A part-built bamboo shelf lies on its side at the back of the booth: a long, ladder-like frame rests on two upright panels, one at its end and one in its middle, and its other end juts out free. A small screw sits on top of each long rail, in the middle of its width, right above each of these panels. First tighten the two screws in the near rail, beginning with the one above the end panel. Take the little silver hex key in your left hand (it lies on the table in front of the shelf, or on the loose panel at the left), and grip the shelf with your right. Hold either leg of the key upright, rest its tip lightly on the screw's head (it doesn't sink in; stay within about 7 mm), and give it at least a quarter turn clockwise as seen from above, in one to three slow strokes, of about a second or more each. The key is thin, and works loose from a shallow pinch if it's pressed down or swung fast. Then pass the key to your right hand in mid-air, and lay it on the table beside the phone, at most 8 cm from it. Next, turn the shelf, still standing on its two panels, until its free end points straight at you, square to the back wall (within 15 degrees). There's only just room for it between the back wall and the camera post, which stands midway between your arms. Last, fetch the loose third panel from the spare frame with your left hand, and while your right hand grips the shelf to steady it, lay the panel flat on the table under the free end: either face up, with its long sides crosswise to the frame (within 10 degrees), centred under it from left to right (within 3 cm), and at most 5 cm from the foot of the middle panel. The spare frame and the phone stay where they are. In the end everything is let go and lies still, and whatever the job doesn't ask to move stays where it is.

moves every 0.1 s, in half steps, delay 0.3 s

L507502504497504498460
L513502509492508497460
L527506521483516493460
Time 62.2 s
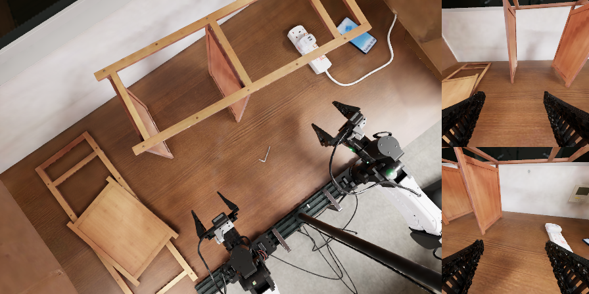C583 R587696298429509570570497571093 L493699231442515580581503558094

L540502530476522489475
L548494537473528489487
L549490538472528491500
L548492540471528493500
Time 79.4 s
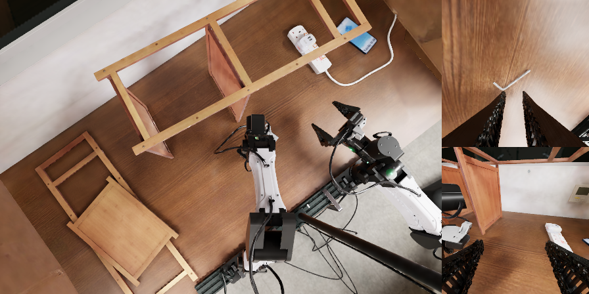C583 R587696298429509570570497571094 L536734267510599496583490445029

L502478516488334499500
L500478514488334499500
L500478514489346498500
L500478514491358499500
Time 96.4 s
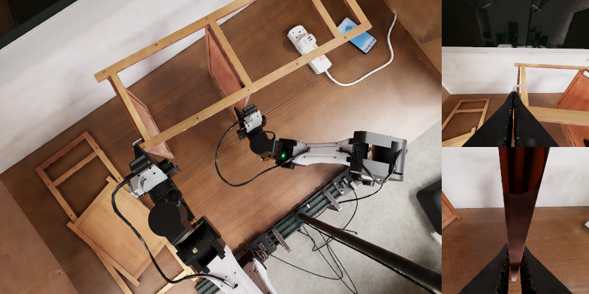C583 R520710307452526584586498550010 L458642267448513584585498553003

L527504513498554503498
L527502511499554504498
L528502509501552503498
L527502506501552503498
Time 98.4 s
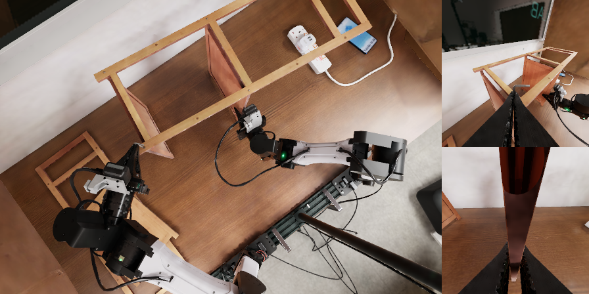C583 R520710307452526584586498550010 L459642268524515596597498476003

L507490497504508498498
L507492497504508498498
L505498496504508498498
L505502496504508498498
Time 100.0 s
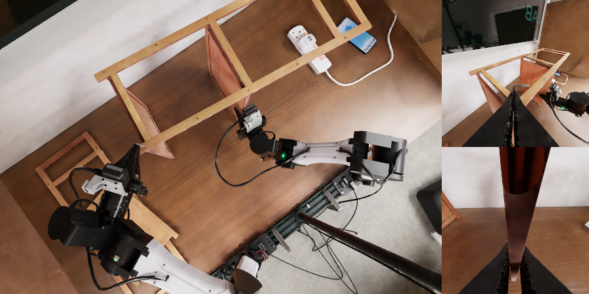C583 R520710307452526584586498550010 L460641267529513595596498471003

L485476504484476499498
L489470509477466502498
L496472517471458500498
L514476522467454499498
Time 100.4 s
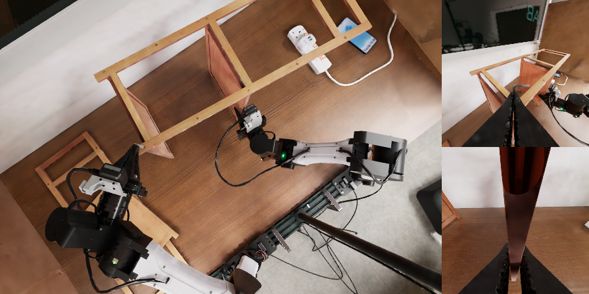C583 R520710307452526584586498550010 L459638267527515595596496473003

L531474526466452501498
L545472523468450505498
L549466521471448507498
L553468518473444508498
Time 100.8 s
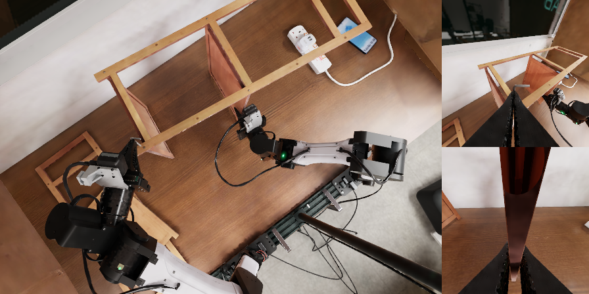C583 R520710307452526584586498550010 L460637270513529595599490490003

L550474519473440511498
L551478517478438512498
L548478515483436515498
L524476500491446513498
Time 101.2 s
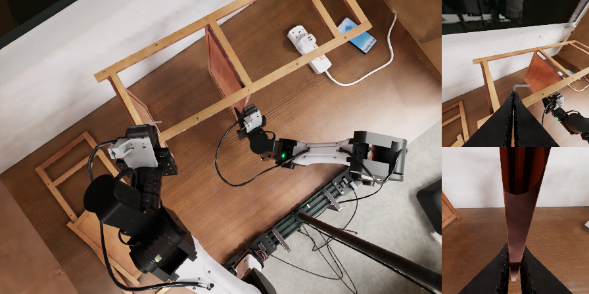C583 R520710307452526584586498550010 L472634277496545589599492508003

L522472496499446516498
L532470500502446518498
L536470500503452517498
L538468501508454517498
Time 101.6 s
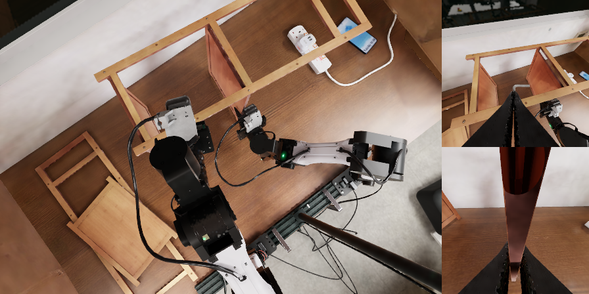C583 R520710307452526584586498550010 L484634284478554581596499527003

L537468503514450519498
L527474503513456516498
L532484507516454516498
L536492515516452516498
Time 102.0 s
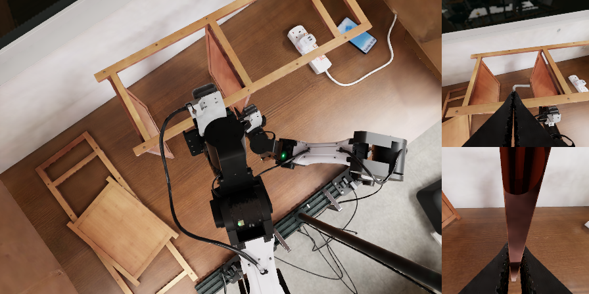C583 R520710307452526584586498550010 L494632288462552576591507541003

L525504509511458512498
L525512512513458513498
L530502513520454516498
L542504513522452517498
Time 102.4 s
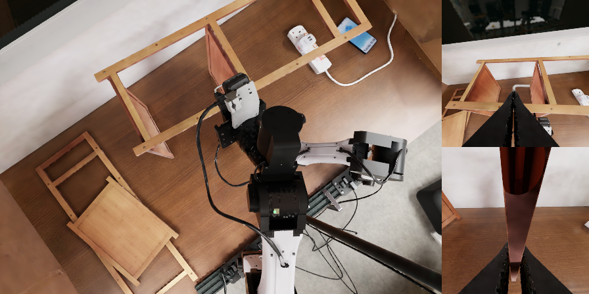C583 R521710307452526584586498550010 L504628292448542574584510553003

L545516516520450516498
L539518514523448516498
L532504507528450516498
L517488492527460513498
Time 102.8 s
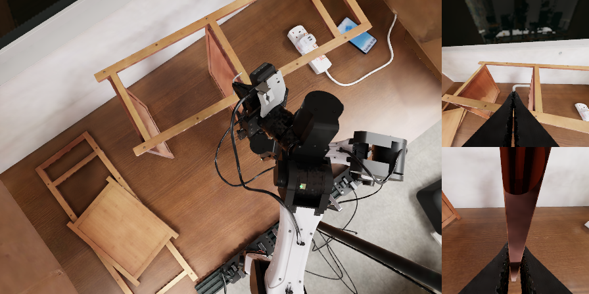C583 R521710307452526584586498550010 L513629298435532569575509566003

L508488484524466511498
L507494483521472509498
L511510488514476507498
L515526496507480507498
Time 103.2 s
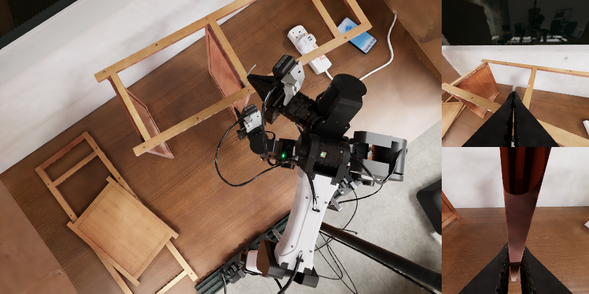C583 R521710307452526584586498550010 L520633303423522560563507577003

L512528496503482507498
L509528497503486507498
L509524494504490505498
L508522491501492506498
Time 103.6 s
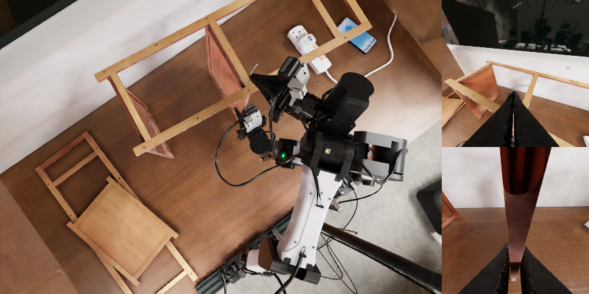C583 R521710307452526584586498550010 L521632303419516556557501582003

L509522489499494504498
L508514488499494504498
L507506486501492506498
L506502484502492504498
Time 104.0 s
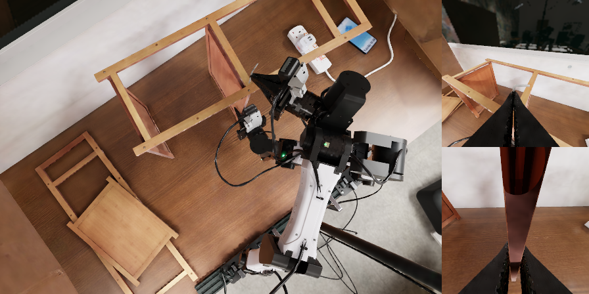C583 R521710307452526584586498550010 L522636304418515555555500583003

L506504484499492504498
L506504484499494504498
L504500486502494504498
L503502488502494504498
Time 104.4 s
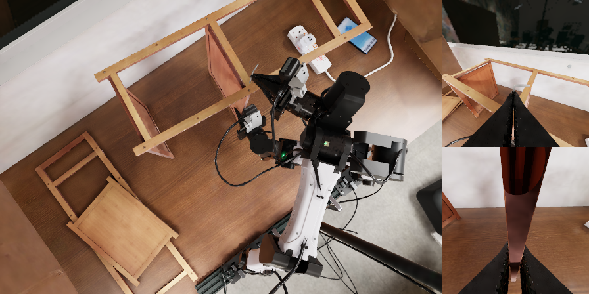C583 R521710307452526584586498550010 L523637305418515555555501583003

L499498487
L497494491
L497492493
L499490494
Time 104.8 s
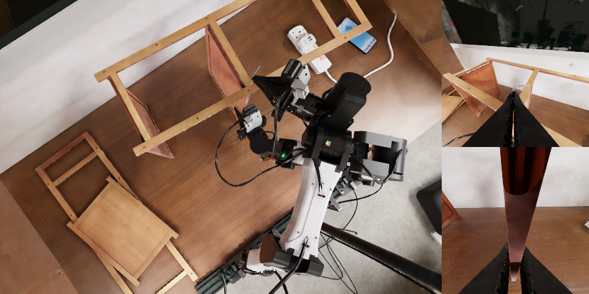C583 R521710307452526584586498550010 L524638304416514553554502584003

L499490494
L499492494
L499492494
L499494497
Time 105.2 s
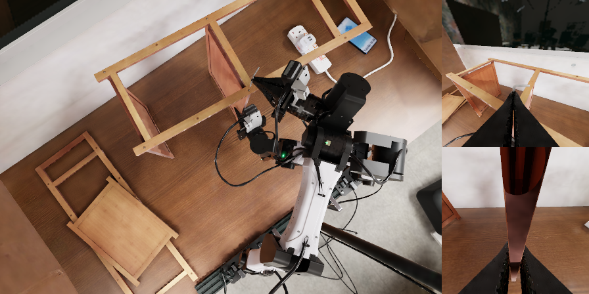C583 R521710307452526584586498550010 L523639303415513552552503585003

hold
hold
hold
hold
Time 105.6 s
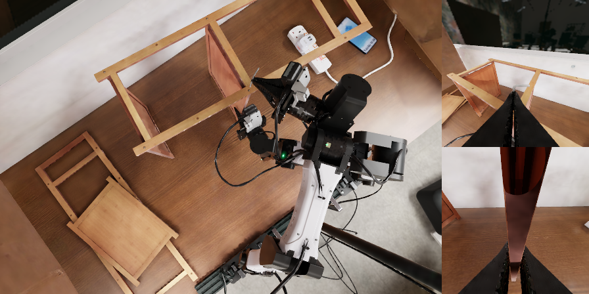C583 R521710307452526584586497550010 L523637303415512552552501585003

L500516500497504501498
L499528497494508501498
L499530497492508502498
L500524500493508500498
L498522503496506499498
L497522505497506501498
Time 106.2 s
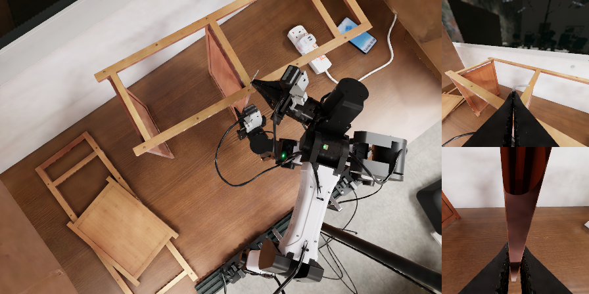C583 R521710307452526584586497550010 L523640302416512553553500585003

L498518506494508501498
L500516507489510502498
L502518511486514503498
L504520515486518503498
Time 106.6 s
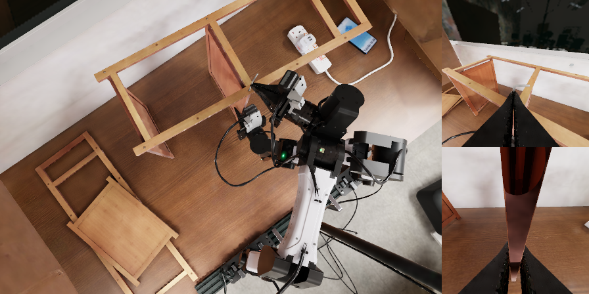C583 R521710307452526584586497550010 L523642301417512554555498584003

L506522516486524503498
L508522517486530503498
L507524519488536504498
L505524521487540506498
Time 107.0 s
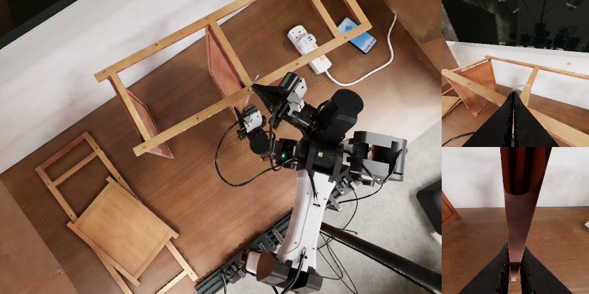C583 R521710307452526584586497550010 L524642301419512558558498581003

L507524519487542506498
L508524520487544506498
L508522520488546504498
L510522521488546504498
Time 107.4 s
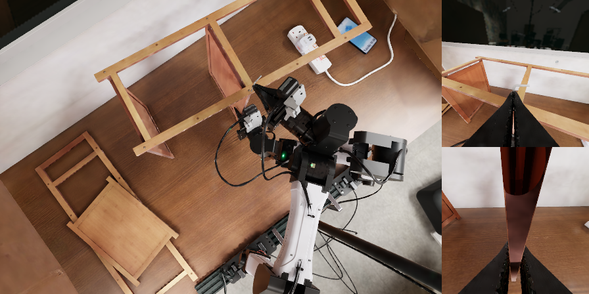C583 R521710307452526584586497550010 L524642301429511569569497572003

L511522519489546505498
L514522519492546504498
L515522517492548504498
L516522516492548504498
